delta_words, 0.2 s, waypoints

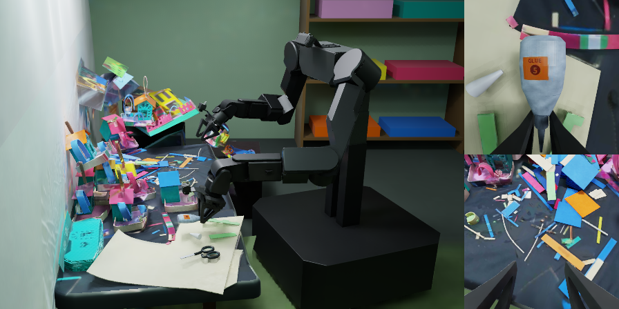R -130 680 2083, -69 65 -32, -41 1 91, 53. L -93 760 1489, -36 93 -5, -30 -7 95, 16. Camera 810, 0 34 94, 100 0 0

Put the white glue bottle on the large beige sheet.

R right 2 up 1 near 2 tipaway 0 open 1 L right 1 down 9 near 1 tipright 1 close 16
